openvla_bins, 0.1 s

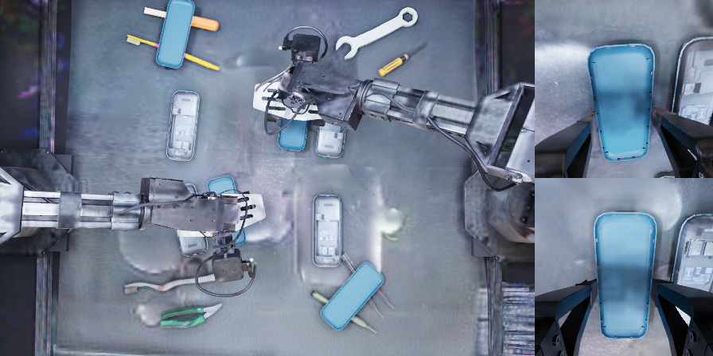R 53 -121 851, 1 6 100, 99 12 -2, 50. L -79 64 843, 2 7 100, -98 22 0, 50. Camera 858, -2 -7 -100

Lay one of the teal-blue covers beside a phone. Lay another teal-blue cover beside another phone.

128 128 128 127 128 128 254 128 128 128 127 129 129 255
